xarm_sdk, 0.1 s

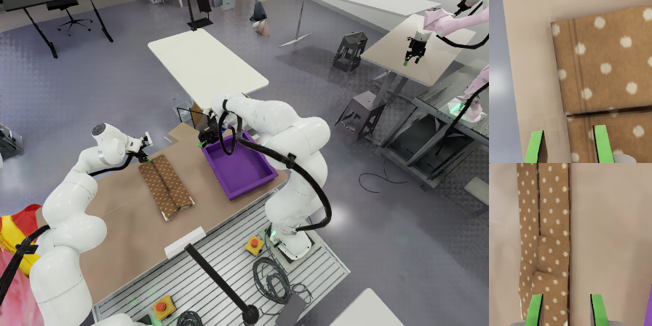R 541 -256 167, 16 73 -67, 1 -68 -73, 36. L 733 14 50, 10 -30 -95, -99 0 -10, 35. Camera -212 -10 1081, 47 -33 -82, -57 -82 0
right.set_servo_cartesian([541.5, -255.9, 167.2, -132.4, -6.3, -6.3])
right.set_gripper_position(348)
left.set_servo_cartesian([733.1, 13.6, 50.4, -173.7, -17.5, -91.8])
left.set_gripper_position(341)

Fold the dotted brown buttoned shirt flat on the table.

right.set_servo_cartesian([539.6, -263.0, 169.6, -132.6, -5.9, -5.9])
right.set_gripper_position(338)
left.set_servo_cartesian([736.2, 10.5, 46.3, -173.8, -17.4, -91.4])
left.set_gripper_position(340)
